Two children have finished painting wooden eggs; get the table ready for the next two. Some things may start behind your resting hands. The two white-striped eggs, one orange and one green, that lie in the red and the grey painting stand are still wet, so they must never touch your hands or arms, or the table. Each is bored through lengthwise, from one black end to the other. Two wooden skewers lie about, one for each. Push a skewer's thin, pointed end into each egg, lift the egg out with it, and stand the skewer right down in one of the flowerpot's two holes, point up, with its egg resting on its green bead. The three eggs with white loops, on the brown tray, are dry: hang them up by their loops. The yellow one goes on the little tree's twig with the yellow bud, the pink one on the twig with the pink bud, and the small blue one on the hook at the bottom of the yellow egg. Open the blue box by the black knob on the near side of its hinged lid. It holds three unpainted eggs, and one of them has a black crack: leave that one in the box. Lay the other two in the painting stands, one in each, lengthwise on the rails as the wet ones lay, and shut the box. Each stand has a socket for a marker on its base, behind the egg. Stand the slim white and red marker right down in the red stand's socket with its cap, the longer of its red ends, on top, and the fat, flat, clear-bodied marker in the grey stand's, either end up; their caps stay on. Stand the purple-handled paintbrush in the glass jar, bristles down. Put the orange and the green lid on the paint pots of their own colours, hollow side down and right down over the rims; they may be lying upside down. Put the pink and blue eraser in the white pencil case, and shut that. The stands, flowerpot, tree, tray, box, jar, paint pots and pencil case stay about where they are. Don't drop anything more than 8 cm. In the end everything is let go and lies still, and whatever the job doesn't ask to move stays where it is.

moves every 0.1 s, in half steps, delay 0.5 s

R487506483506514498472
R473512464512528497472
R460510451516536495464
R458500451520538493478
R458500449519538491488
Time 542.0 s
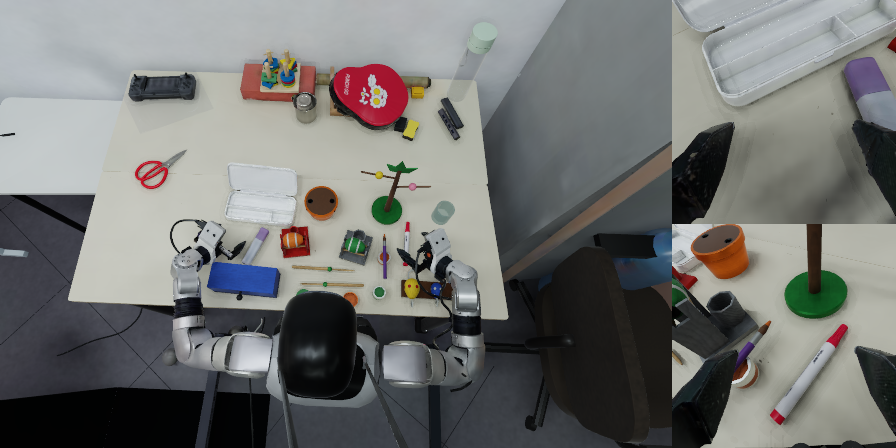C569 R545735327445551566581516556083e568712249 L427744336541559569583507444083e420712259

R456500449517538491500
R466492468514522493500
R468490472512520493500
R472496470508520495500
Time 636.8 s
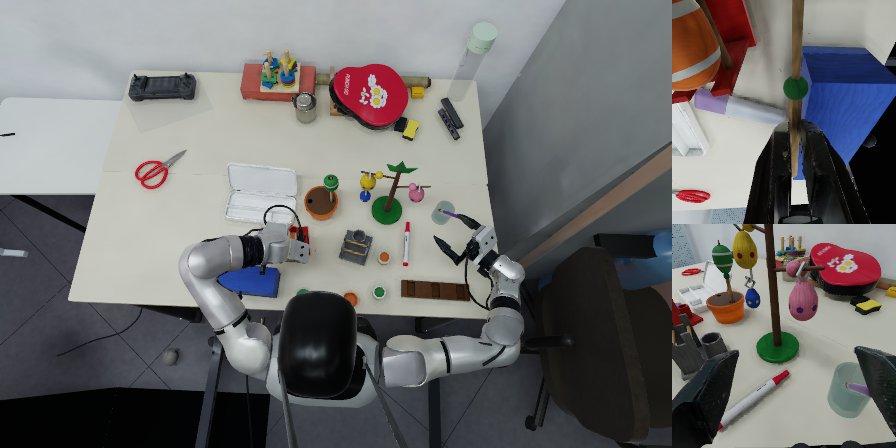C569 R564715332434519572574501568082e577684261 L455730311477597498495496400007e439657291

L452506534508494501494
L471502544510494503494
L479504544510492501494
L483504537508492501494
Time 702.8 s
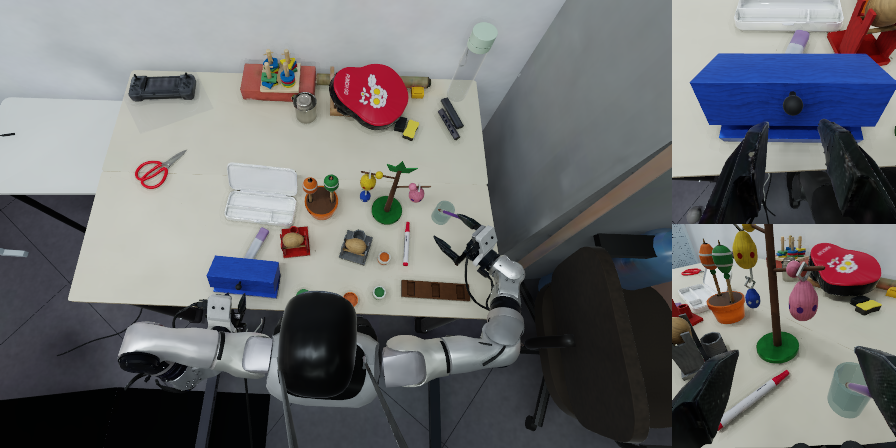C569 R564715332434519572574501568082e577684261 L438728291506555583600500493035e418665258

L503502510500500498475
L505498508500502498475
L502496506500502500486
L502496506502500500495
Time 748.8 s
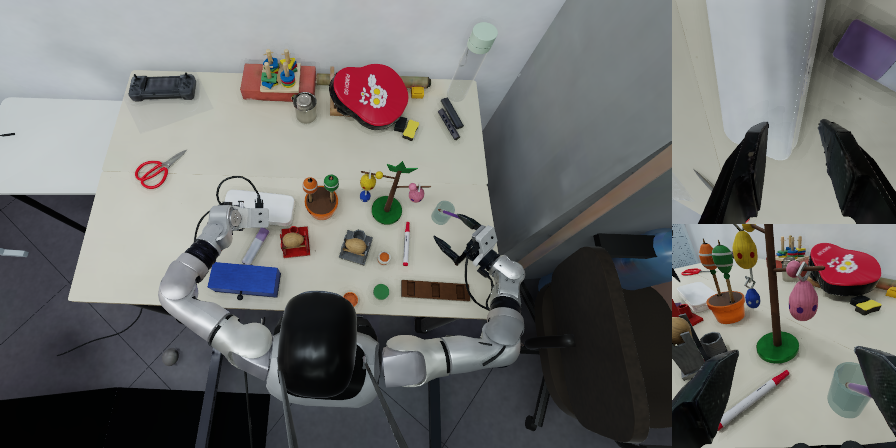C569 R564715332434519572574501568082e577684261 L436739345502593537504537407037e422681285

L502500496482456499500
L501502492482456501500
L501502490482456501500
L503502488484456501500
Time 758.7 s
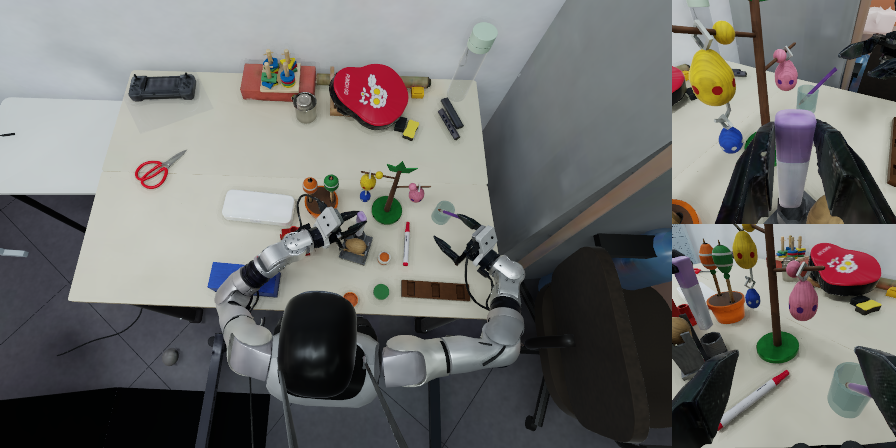C569 R564715332434519572574501568082e577684261 L516708334587513547548498412025e438714286

L502502494
L502496494
L502494496
L500492496
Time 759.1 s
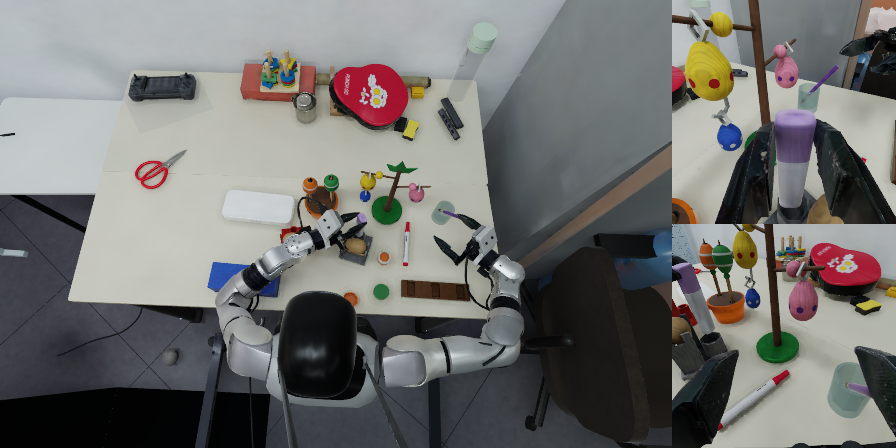C569 R564715332434519572574501568082e577684261 L516710334587512548548499412025e438716285

L500494496
L500492494
L500492496
L500492498
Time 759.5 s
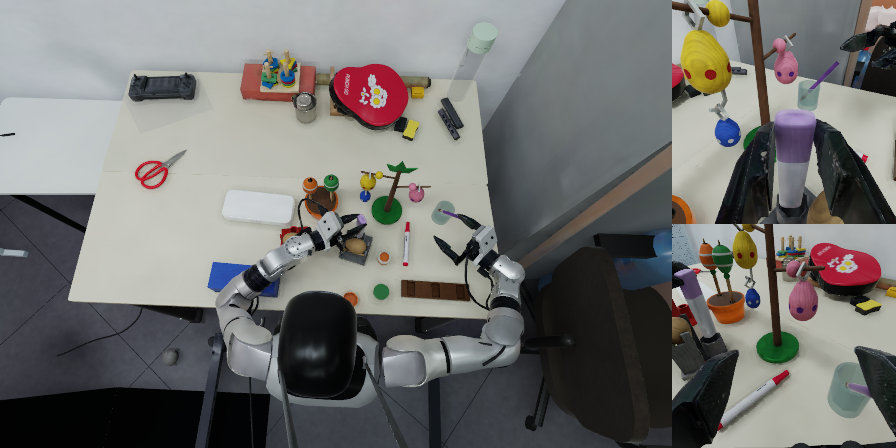C569 R564715332434519572574501568082e577684261 L516712333587512548548499412025e438716284

L500494500
hold
hold
hold
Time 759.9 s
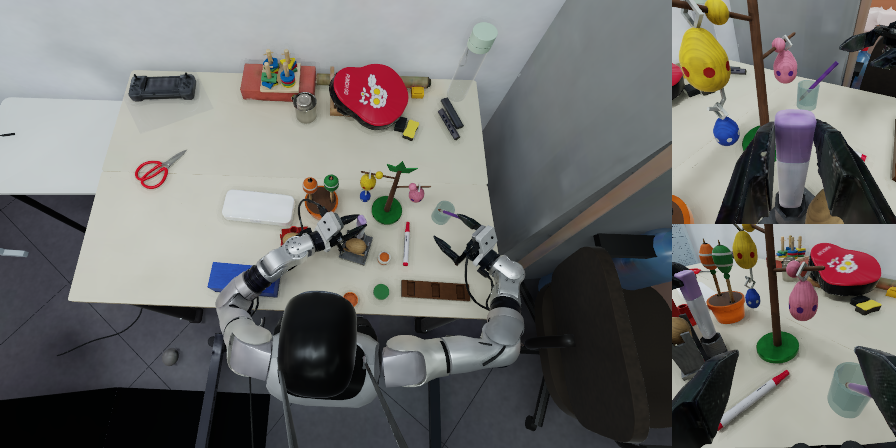C569 R564715332434519572574501568082e577684261 L516712333587511547548499412025e438717284

hold
L500506498
L500512496
L500512496
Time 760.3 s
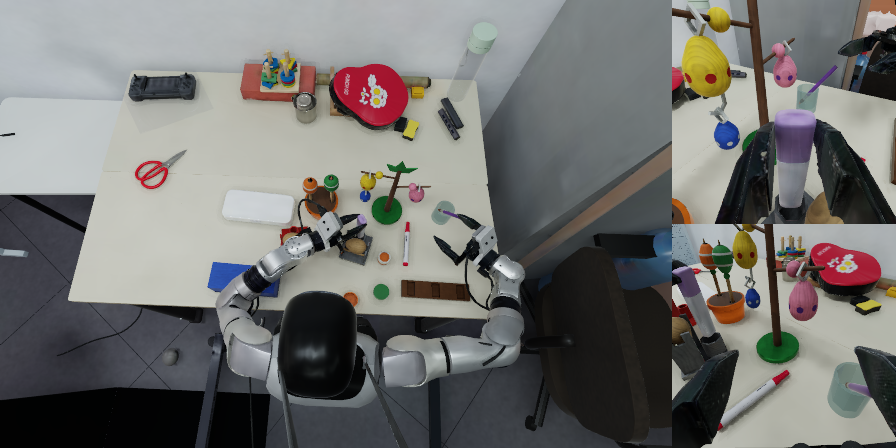C569 R564715332434519572574501568082e577684261 L516711333587510547548499412025e438717284

L502512498
L502516498
L502518500
L500520500
L502520500
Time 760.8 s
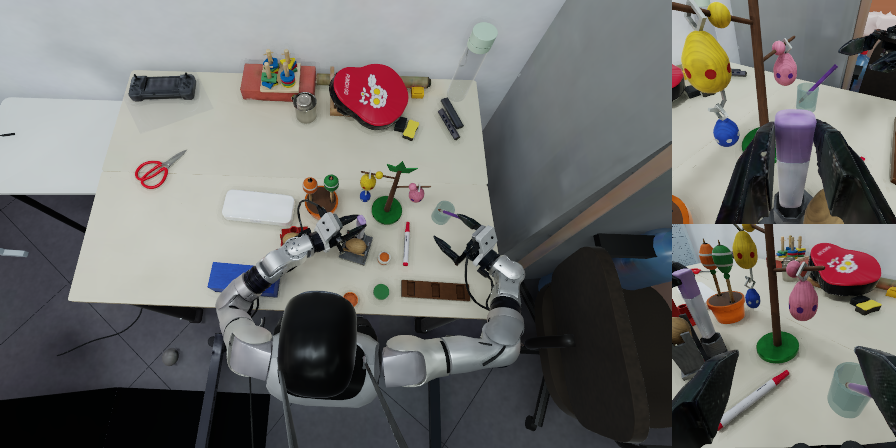C569 R564715332434519572574501568082e577684261 L516712333587510548548498412025e438717283

L500518500
L502516498
L502518498
L502516498
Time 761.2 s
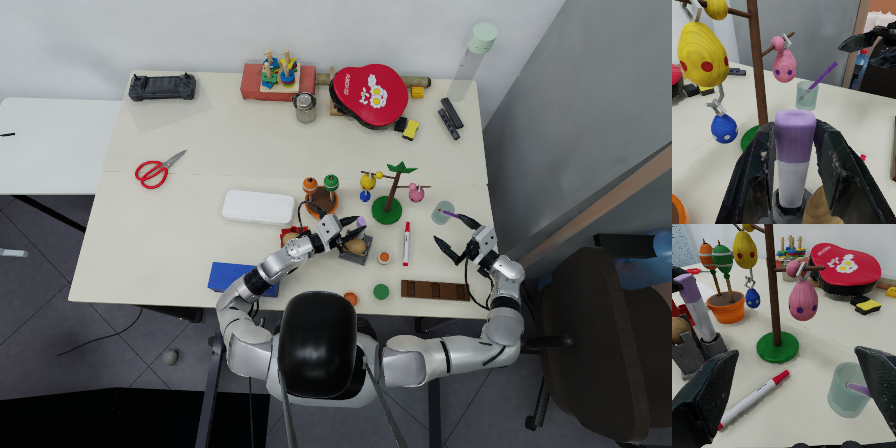C569 R564715332434519572574501568082e577684261 L516714333587509548548498412025e438718282

L502516498
L502518498
L502516498
L502516498
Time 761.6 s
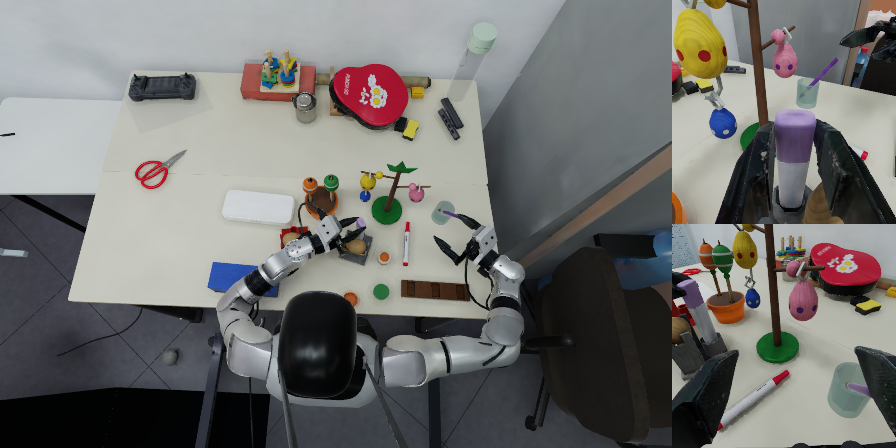C569 R564715332434519572574501568083e577684261 L516716333587509548548498412025e438719281

L502518498
L502516498
L502512498498502500516
L502508498498502500516
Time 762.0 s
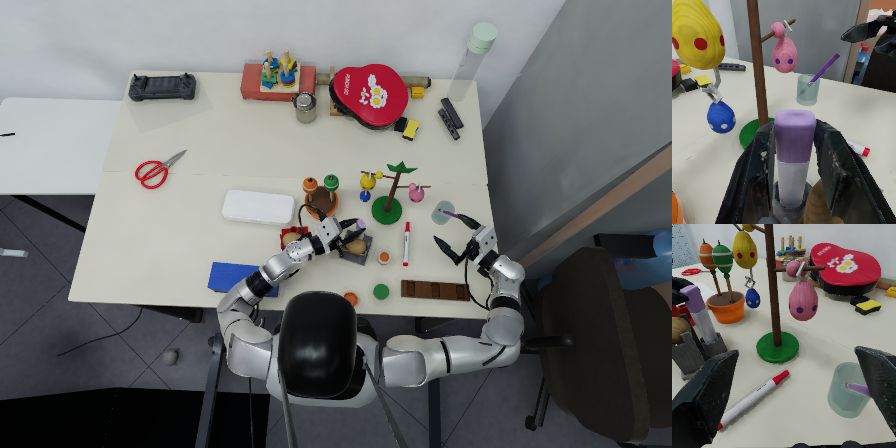C569 R564715332434519572574501568082e577684261 L516718333587509548548498412025e439720281

L502506498498502502514
L502506498
L502506498
hold
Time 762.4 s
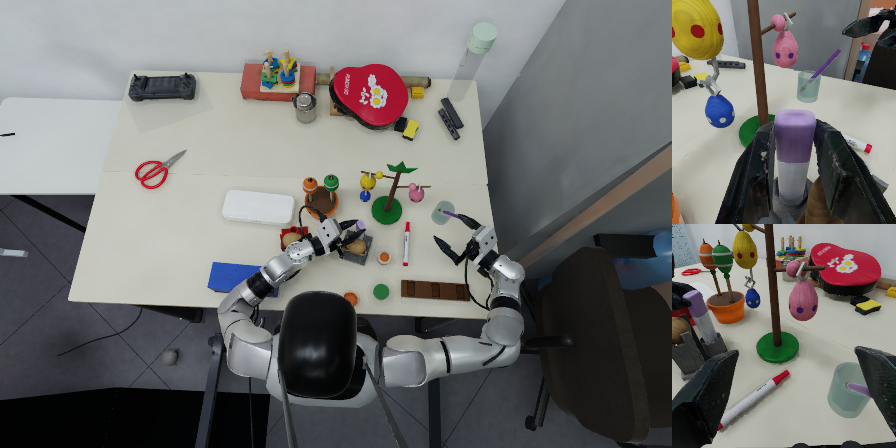C569 R564715332434519572574501568082e577684261 L516720333587509548548498412026e439720280

hold
hold
hold
hold
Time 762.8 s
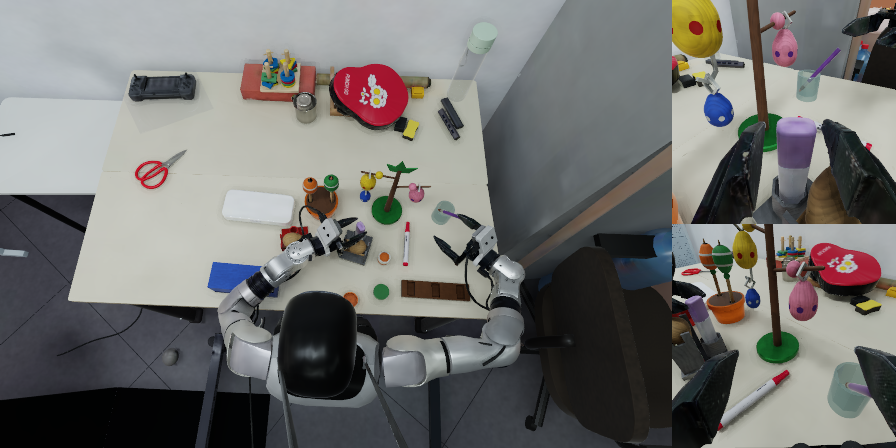C569 R564715332434519572574501568082e577684261 L516721333588509547548498412040e439720280

hold
L483494491
L469488484
L458482477
L458476477
L471486454500510504514
L485496431501522510514
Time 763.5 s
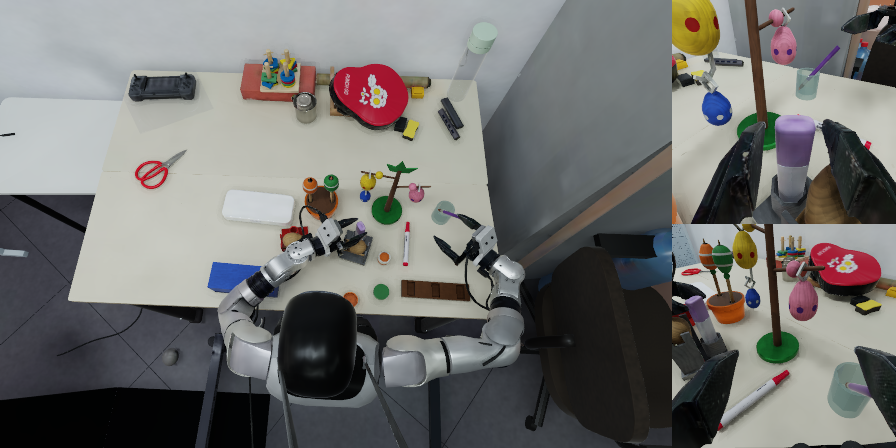C569 R564715332434519572574501568083e577684261 L516721332588511547547498412040e438720280

L495502432499522512508
L497514432497524512508
L497526426495526516507
L495528434495522514500
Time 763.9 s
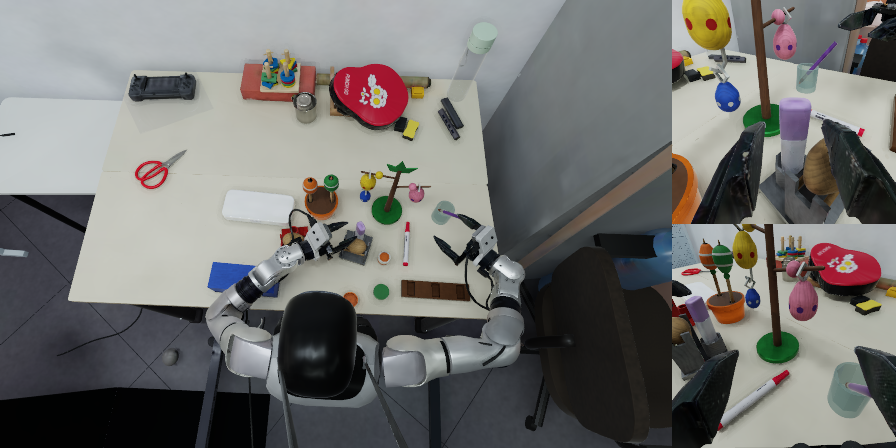C569 R564715332434519572574501568083e577684261 L509720329588512547547499412043e432718276

L497532436495522516500
L495542434495522518500
L494542440495520518500
L494546440495520518500
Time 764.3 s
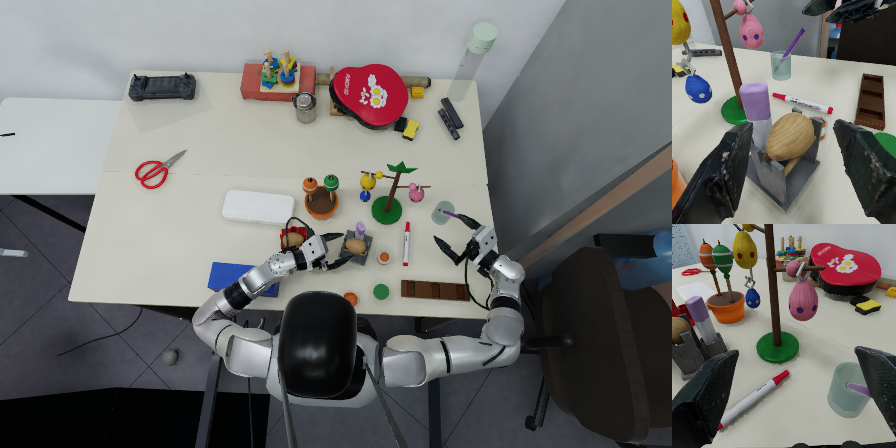C569 R564715332434519572574501568083e577684261 L507721318592520535535502406058e427714273

L494548442495520518500
L492548446495518518500
L493536460495512514500
L494530466495510512500
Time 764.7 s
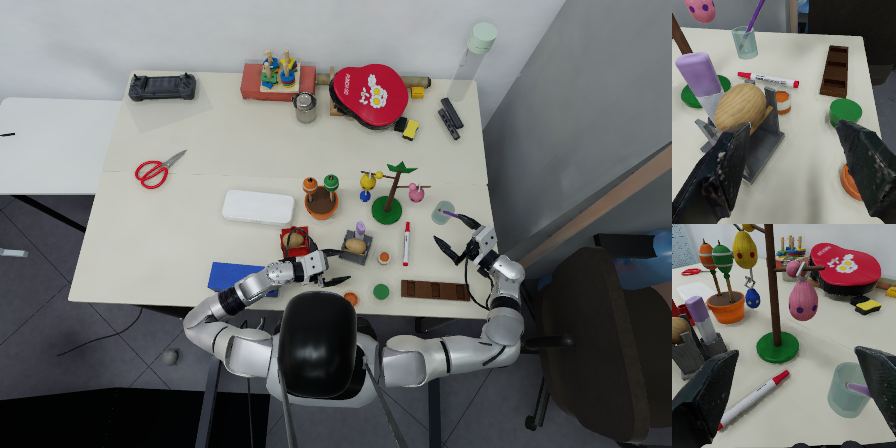C569 R564715332434519572574501568083e577684261 L506727307593530521521503402060e423712271

L494528468495510510500
L494528470495510510500
L494524476497508508500
L494520478497506508500
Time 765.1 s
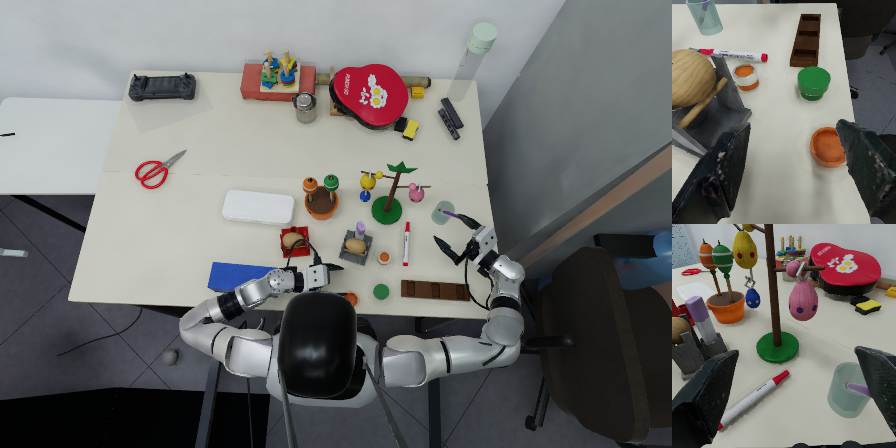C569 R564715332434519572574501568083e577684261 L505734298591540511510503401060e422710270

L497516482498506506500
L497516482496506506500
L497516482496506506500
L497514484496506506500
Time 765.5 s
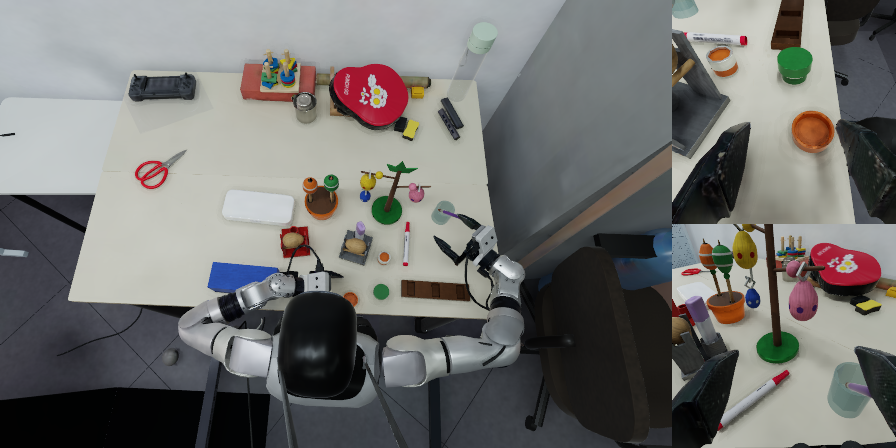C569 R564715332434519572574501568083e577684261 L504738294589546505504502400060e422710270

L497510488
L499506490
L500504494
L500504494
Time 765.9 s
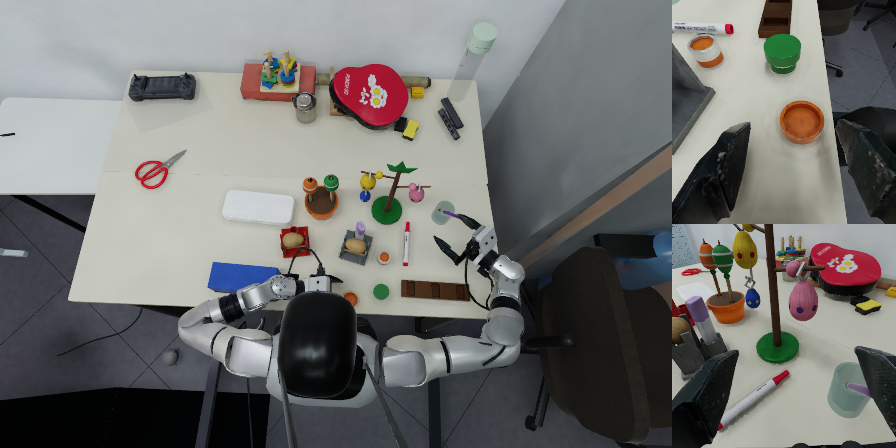C569 R564715332434519572574501568083e577684261 L504740291587549501501501400060e422710270

L500502494
L500502494
L500502496
hold
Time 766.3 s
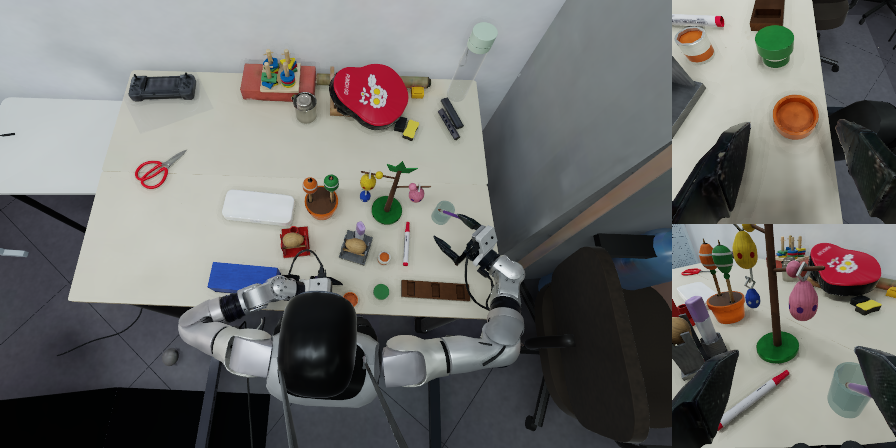C569 R564715332434519572574501568083e577684261 L503742290586551499499500400060e422710270

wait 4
L512512499
L522524496
L530530498
L528534502
L524530502
L518524501
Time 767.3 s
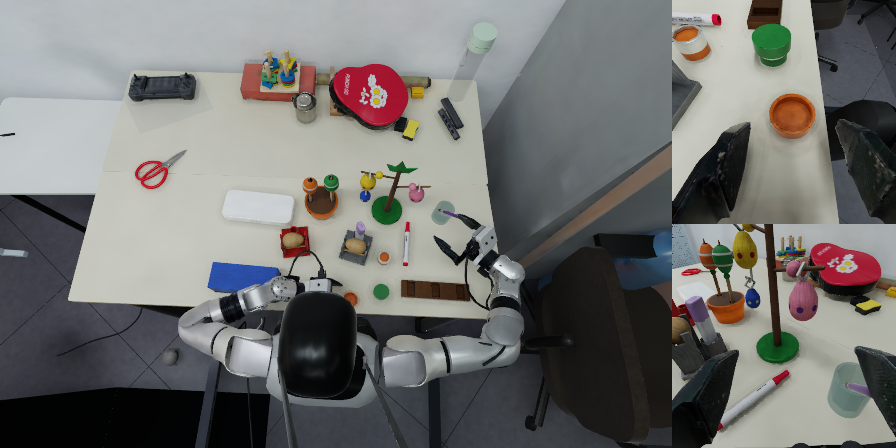C569 R564715332434519572574501568083e577684261 L504742289586551498498500400060e422710270

L510516501
L508510501
L504506504502500500460
L504502502502500500460
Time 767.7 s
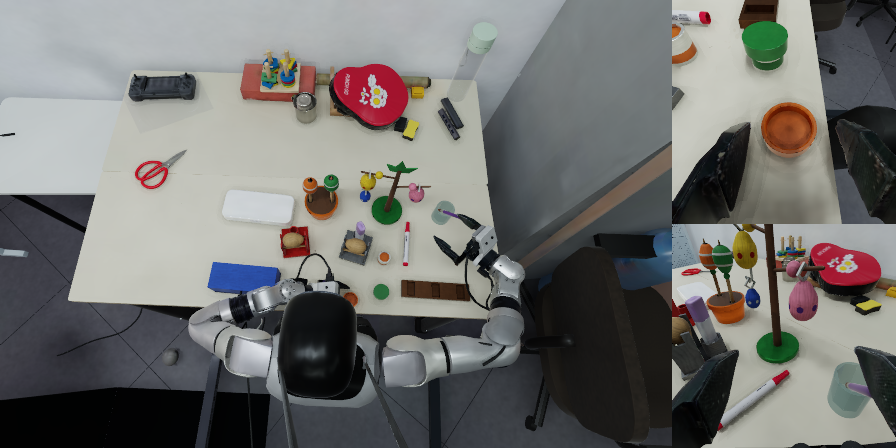C569 R564715332434519572574501568083e577684261 L509747288587550498498499400060e426715271

L502498502502500500460
L502498500500500500460
L502498500500500500460
L502498500500500500460
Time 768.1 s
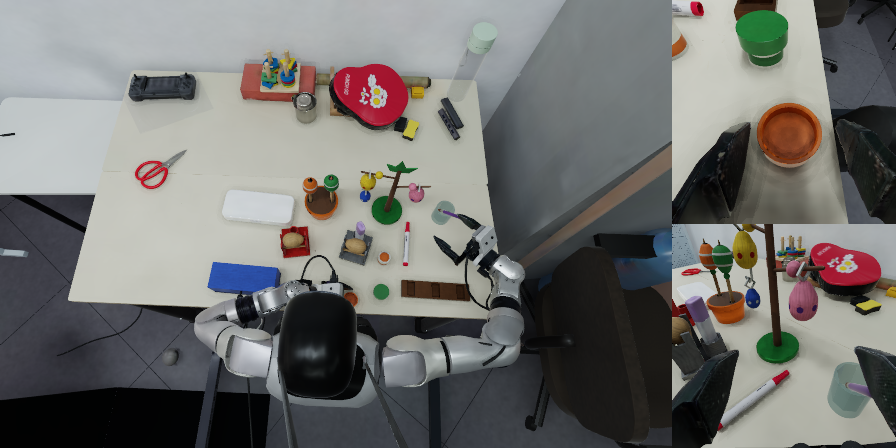C569 R564715332434519572574501568083e577684261 L511749288586551498498499400053e428717272

L502482502
L502468500
L500456500
L500454502
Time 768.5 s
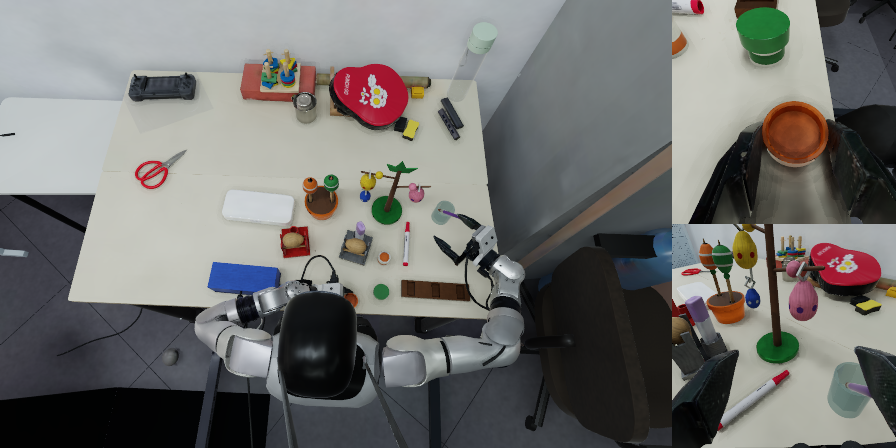C569 R564715332434519572574501568083e577684261 L511750289586551498498499400041e428717272

L500470502
L500484502
L498496502
L498498502
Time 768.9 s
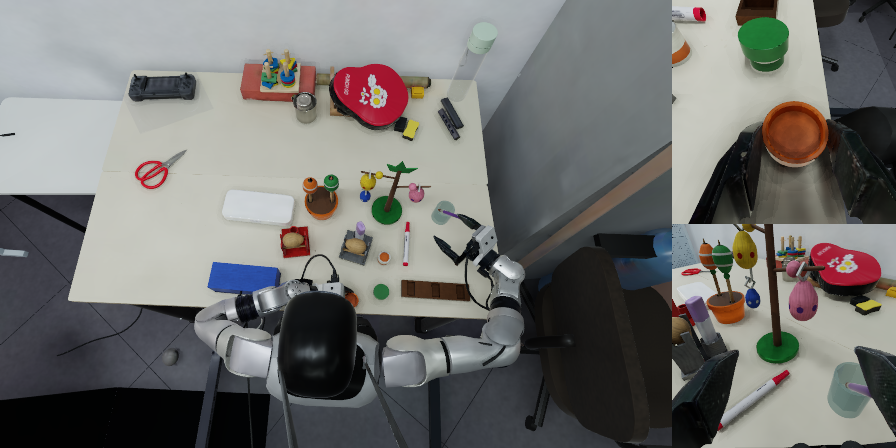C569 R564715332434519572574501568083e577684261 L511746288586551498498500400041e428716273

L500498502
hold
hold
hold
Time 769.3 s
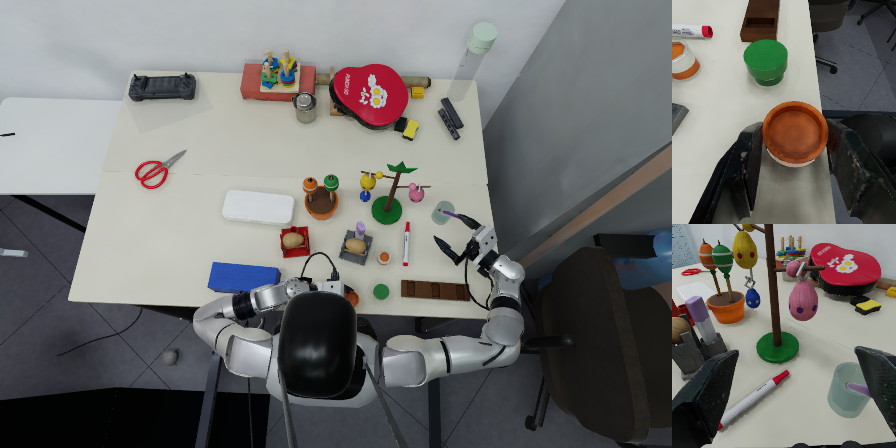C569 R564715332434519572574501568083e577684261 L511742288586551498498500400041e427715274

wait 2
L503488508489494491490
L503478516479486481490
L504470522470482476490
L506468524470480474490
L506468526470480474490
L504468526468480472490
L504468526468482472490
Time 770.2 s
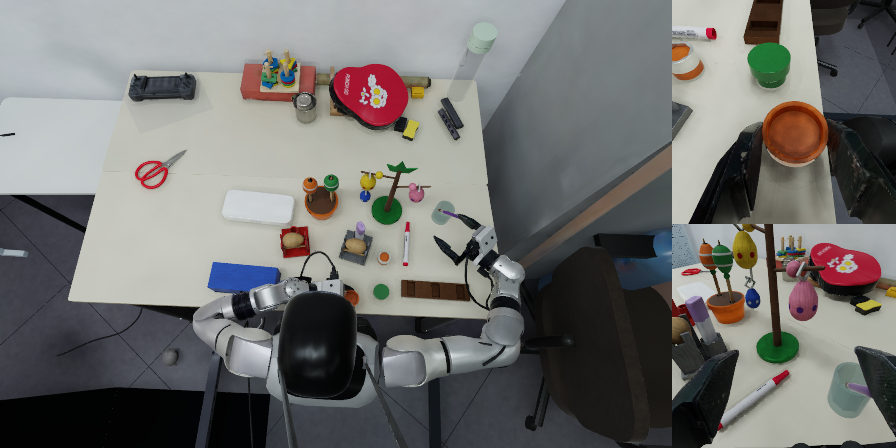C569 R564715332434519572574501568083e577684261 L511741289587549499501497400041e427715273

L504468526468482472490
L504468524468482472490
L504468524468480472490
Re502510494 L504468526468480472490
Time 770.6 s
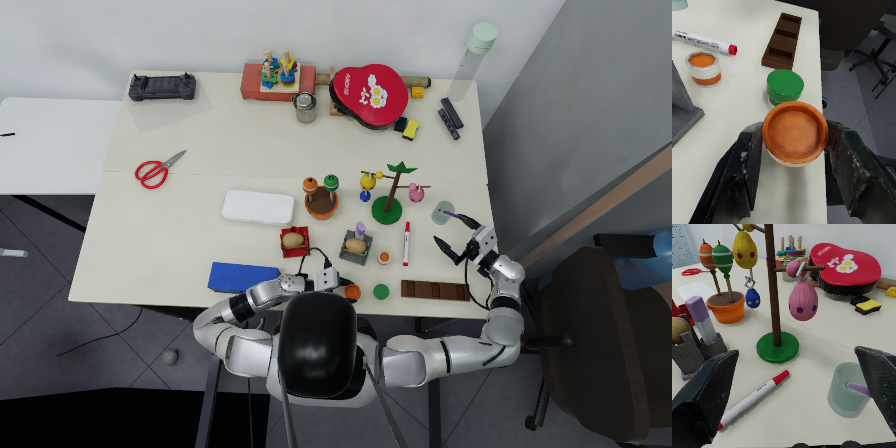C569 R564715332434519572574501568083e577684261 L512735294594534503511476404041e428717270

Re501510492 L502470526468482472490
R498496502 L502470524468482474490
R498494504 L502472524468482474490
L504470522468482472490
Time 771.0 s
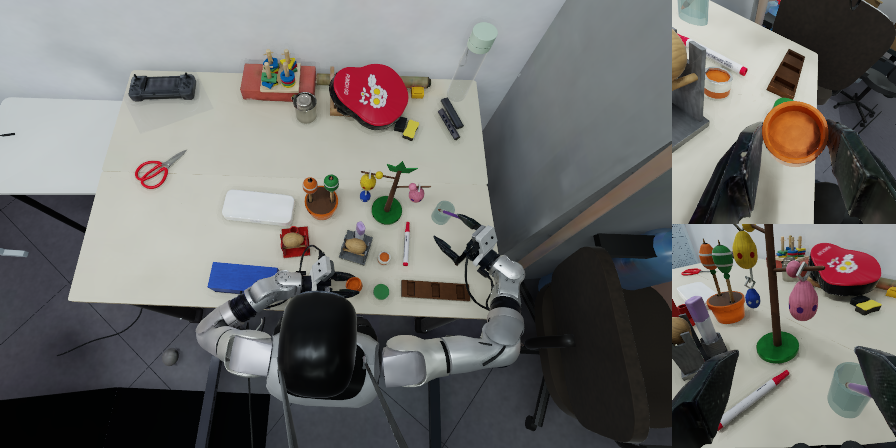C569 R564715332434519572574501568083e577684261 L513731297598521507515458411041e429719268

R502504498 L502472524468482472490
L502472522468482472490
L502472522468482472490
L504472522468484470490
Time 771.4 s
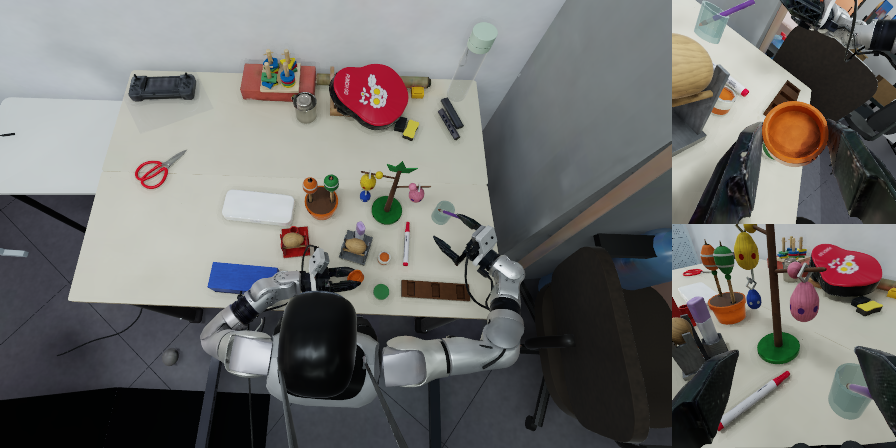C569 R564715332433519572573500568083e578685260 L513725301599507516517440422041e431722265

L502472522468484470490
R471498490506492504488 L501476518470486474490
R442496480515484507488 L501478516472488476490
R434492477517480507492 L503482512479490481490
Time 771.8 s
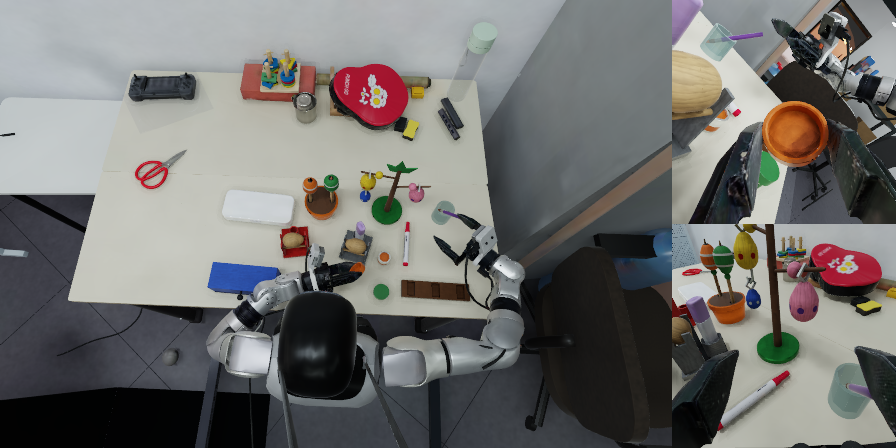C569 R564715332433519572573500568083e578685260 L514720305596495526514424436041e434724262

R430486477521478509488 L505480510476492480490
R424488473519478511489 L505480510476492478490
R432490475517480509494 L505480508478492480490
R430490473519478509500e499526490 L505480508478492480490e533514480
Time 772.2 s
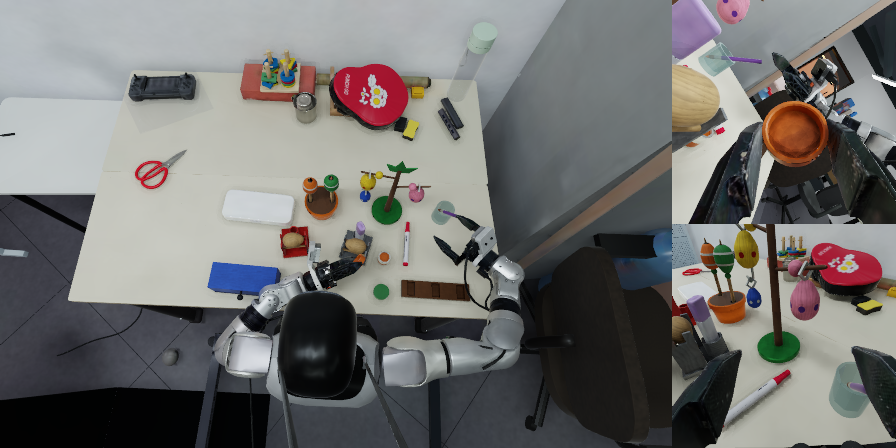C569 R562716331432518571572501569075e578686259 L513716310591486538506412452041e437727259

R426492471521476511500e497534492 L505478510474492478490e538514477
R436490477519480511500 L504482506479496481490
R436482477521480511500 L504482504479496481490
R430488469521478513500 L506478506476494478490
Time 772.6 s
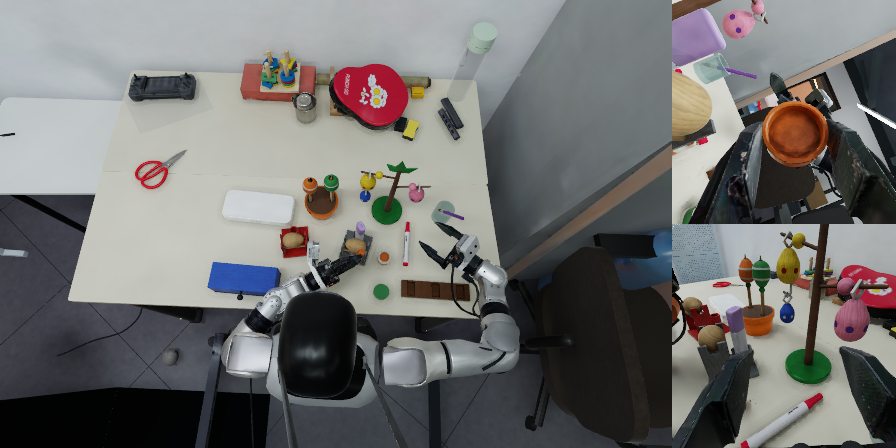C569 R551715327423507564564497577061e578688258 L513713313587481546498407464041e441729257

R442492474517482509500 L508480503480496479490
R446494474517482509500 L508488497489500489490
R448494474515482509500 L511496489496504496490e521502488
R444494472517480511500 L511496487498506496490e523504486
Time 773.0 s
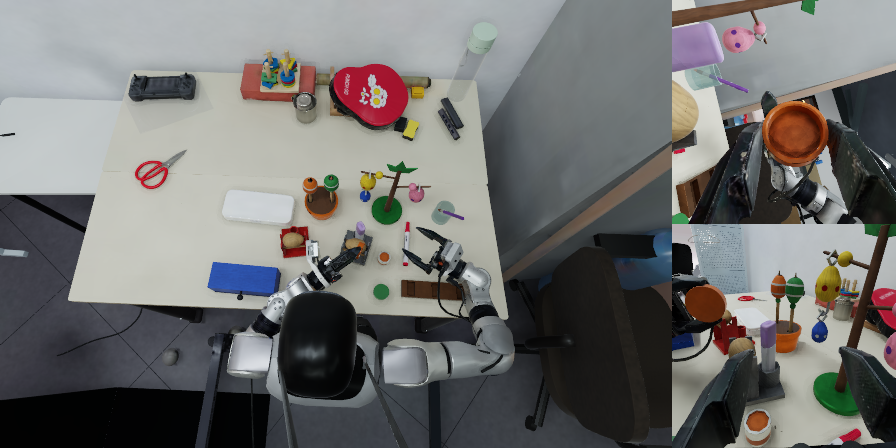C569 R539714322416496554554492584061e577693257 L513710316581478555489403478041e447731254

R462494479511486507500 L511496489
R467494482510488505500 L509500489
R469494484508490505500 L509500491
R467494482509488507500 L506498496
